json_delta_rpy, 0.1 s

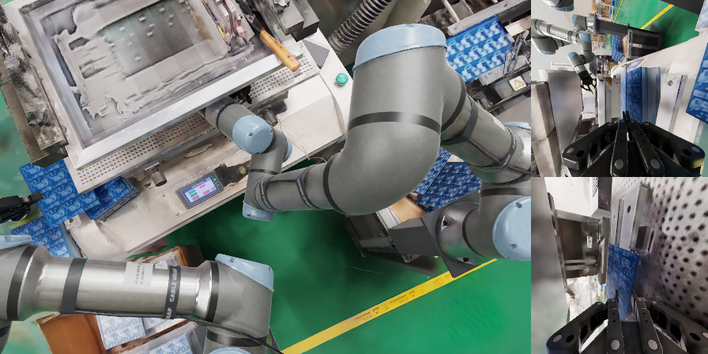R 649 168 25, 83 29 -47, -44 -16 -88, 26. L 551 646 -48, 13 -95 -28, -4 28 -96, 2. Camera 183 153 858, 17 -8 -98, -42 -91 0

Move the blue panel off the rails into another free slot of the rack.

{"right": {"position": {"x": -0.5, "y": -0.3, "z": 3.7}, "rotation": {"roll": 1.0, "pitch": -1.3, "yaw": -0.2}, "grip": 0.00}, "left": {"grip": 0.00}}
